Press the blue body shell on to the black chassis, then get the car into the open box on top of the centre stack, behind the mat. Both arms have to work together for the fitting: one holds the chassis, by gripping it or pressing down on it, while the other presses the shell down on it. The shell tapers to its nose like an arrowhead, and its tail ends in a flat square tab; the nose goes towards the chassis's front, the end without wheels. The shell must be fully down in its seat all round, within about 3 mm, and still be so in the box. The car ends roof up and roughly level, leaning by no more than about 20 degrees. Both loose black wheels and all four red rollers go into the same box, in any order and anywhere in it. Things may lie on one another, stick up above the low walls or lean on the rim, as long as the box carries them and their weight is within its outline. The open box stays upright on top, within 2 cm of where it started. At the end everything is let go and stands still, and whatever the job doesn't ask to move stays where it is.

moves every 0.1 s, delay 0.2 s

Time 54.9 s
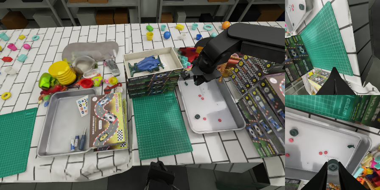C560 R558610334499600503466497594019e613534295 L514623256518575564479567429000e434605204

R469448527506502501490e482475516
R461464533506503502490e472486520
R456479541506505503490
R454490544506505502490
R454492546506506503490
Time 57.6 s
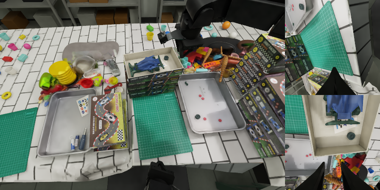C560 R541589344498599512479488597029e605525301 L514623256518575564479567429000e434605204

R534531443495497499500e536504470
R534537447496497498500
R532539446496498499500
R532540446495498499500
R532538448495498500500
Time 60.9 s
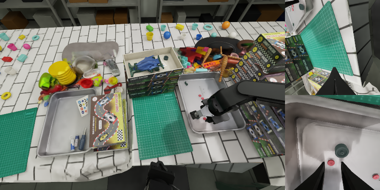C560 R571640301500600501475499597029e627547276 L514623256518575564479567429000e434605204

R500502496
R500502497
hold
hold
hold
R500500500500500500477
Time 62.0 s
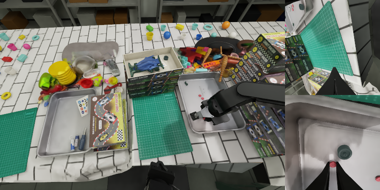C560 R571641300500600501474499597011e627546276 L514623256518575564479567429000e434605205

R500485501
R499470501
R489452514
R483440529503500501490
R475437540505500502490
R471440539504499502490
R468443536503498502490
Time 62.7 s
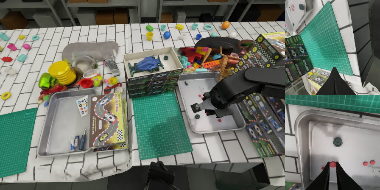C560 R567623305502600497478503597011e627539280 L514623256518575564479567429000e434605204

R471443537504498501490e484475524
R473443539504500501490
R474445541504501501490
R469456547504501500490
R465467551504501500490e459465535
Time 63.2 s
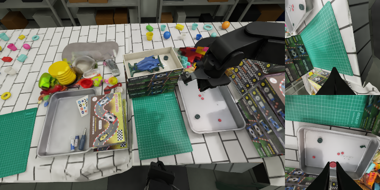C560 R553598319500600497476503597011e617528292 L514623256518575564479567429000e434605205

R461483553e449471537
R464490556503502498490
R473510544501504499490
R483526531500503499490
R497538515
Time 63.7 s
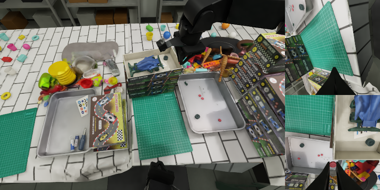C560 R533591341499600501476499597011e599520305 L514623256518575564479567429000e434605204

R503541505
R504526501
R502511502
R499501503501500501514
R499499503501500501511
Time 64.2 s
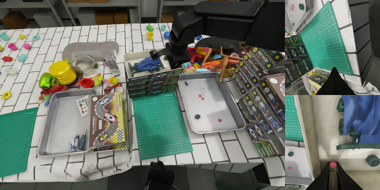C560 R533606345501600499478501598011e591528308 L514623256518575564479567429000e434605204

R500498502501500500510
R500498502
R500498501
R500498501
R499498501
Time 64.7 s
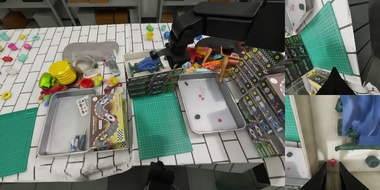C560 R532606345500600500478500597021e591528309 L514623256518575564479567429000e434605204

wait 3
R500485500
R500470500
R506456490501496501507
R517448483502493501507
R531469465501490501515
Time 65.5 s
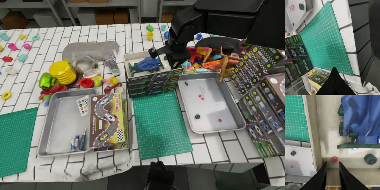C560 R531598343501600499476501597024e594525307 L514623256518575564479567429000e434605204

R536489454501487500512e545484475
R534512446499486500512e541500474
R533523447499487499506
R528534452499490500500
R525544452497491501500
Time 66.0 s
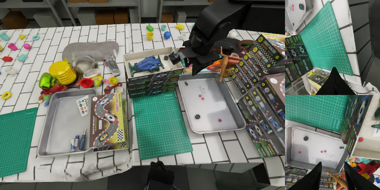C560 R548593326501600503458498591043e611520298 L514623256518575564479567429000e434605204

R523545454497491501500
R524542458498492501500
R521543462497494501500
R518544467497495501500
R508542480498497501500
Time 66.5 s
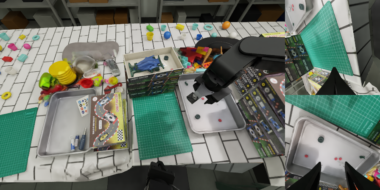C560 R560616307501600502445498584043e621534287 L514623256518575564479567429000e434605204

R503540488
R501531497
R501523500e495518498
R500513501e497512498
R500508500
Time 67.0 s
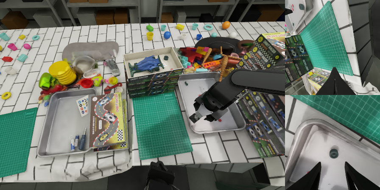C560 R563633302500600501442499582043e623544283 L514623256518575564479567429000e434605204

R500504501
R500502501
hold
hold
hold
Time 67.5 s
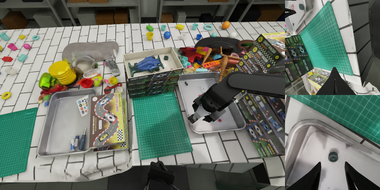C560 R563634302500600501443499582043e622546282 L514623256518575564479567429000e434605204

R500507500
R500513500
R500516498
R501515498
R501510499
R501507498
R501504498
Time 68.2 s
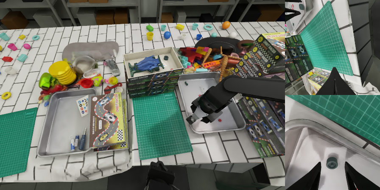C560 R562640303500600501443499582043e621549283 L514623256518575564479567429000e434605204

R501503497
R501502497
R501502497
R501502497
R501502497
R501502498
hold
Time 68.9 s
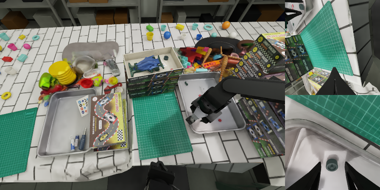C560 R562640303500600501443499582043e620549283 L514623256518575564479567429000e434605204

hold
hold
hold
R500500500500500500467
R500500500500500500467
R500500500500500500480
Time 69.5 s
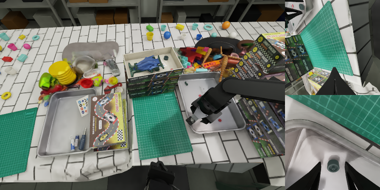C560 R563641302500600501443499582031e620549283 L514623256518575564479567429000e434605204

R500500500500500500492
R500500500500500500492
R500500500500500500492
R499485501
R499470501
R490452516502502501490
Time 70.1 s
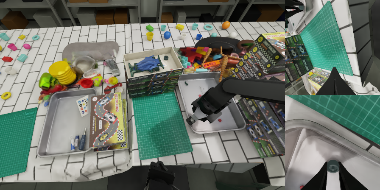C560 R563641302501600500444501583019e620547283 L514623256518575564479567429000e434605204

R484440534504504501490
R479438544506505502490
R475442543505505502490
R474445541504505502490
R477445544505506501490
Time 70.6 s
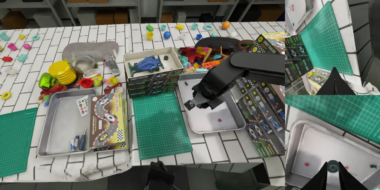C560 R556617311500600498450501586019e619537289 L514623256518575564479567429000e434605204

R479446544505506500490
R479448542504506500490e479467520
R474459548504508500490
R471469555504511501490
R467483558503513501490
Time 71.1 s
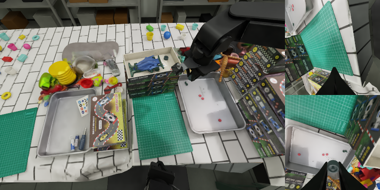C560 R543594330499600503459497591019e607525300 L514623256518575564479567429000e434605204

R468491560504513501490
R475508549503511501490
R483519538503509501490e466508513
R494529520501506501490e481516506
R503538506499503499490
